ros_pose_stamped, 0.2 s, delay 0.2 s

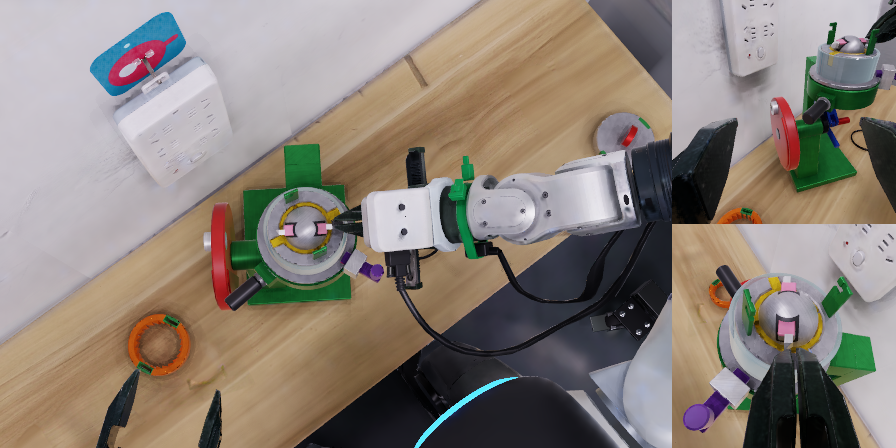R 258 -52 253, 53 65 -53, 84 -50 23, 0. L 225 167 244, 62 -78 -5, -78 -62 1, 69. Camera 127 59 1050, 17 -12 -98, -60 -80 0
right_pose: {position: {x: 0.2582, y: -0.0519, z: 0.2530}, orientation: {x: -0.733, y: -0.479, z: -0.460, w: 0.146}}
right_gripper: {position: 0.0000}
left_pose: {position: {x: 0.2252, y: 0.1671, z: 0.2442}, orientation: {x: 0.654, y: -0.315, z: 0.618, w: 0.302}}
left_gripper: {position: 0.0693}

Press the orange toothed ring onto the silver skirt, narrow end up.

right_pose: {position: {x: 0.2271, y: -0.0880, z: 0.2659}, orientation: {x: -0.718, y: -0.511, z: -0.446, w: 0.158}}
right_gripper: {position: 0.0528}
left_pose: {position: {x: 0.2251, y: 0.1670, z: 0.2441}, orientation: {x: 0.655, y: -0.314, z: 0.618, w: 0.302}}
left_gripper: {position: 0.0702}
